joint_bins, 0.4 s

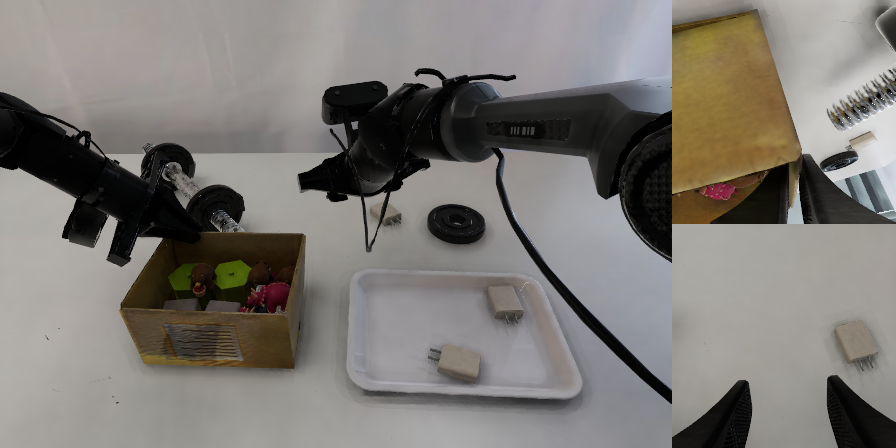R joints 31 125 -96 -18 27 29, 517 -36 130, 69 16 -70, 25 -97 4, 44. L joints -1 126 -93 -52 67 -55, 458 183 95, 17 -66 -73, 96 -5 27, 6. Camera -8 -16 457, 80 1 -60, 0 -100 -1

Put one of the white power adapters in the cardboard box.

99 151 101 210 143 18 129 128 128 128 128 128 128 3
